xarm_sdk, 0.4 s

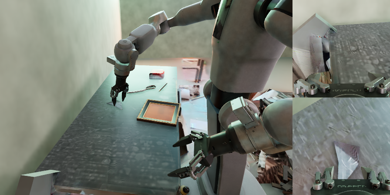R 501 -159 18, 18 -14 -97, -64 -77 0, 59. L 295 334 130, 78 -22 -59, -26 -96 1, 102. Camera 367 689 531, -2 -87 -50, -100 2 0
right.set_servo_cartesian([501.3, -159.4, 18.3, -179.8, -13.2, -40.0])
right.set_gripper_position(495)
left.set_servo_cartesian([295.1, 333.9, 130.1, 179.2, -53.7, -14.5])
left.set_gripper_position(850)

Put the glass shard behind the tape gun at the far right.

right.set_servo_cartesian([511.8, -171.7, 8.3, -180.1, -13.9, -40.5])
right.set_gripper_position(486)
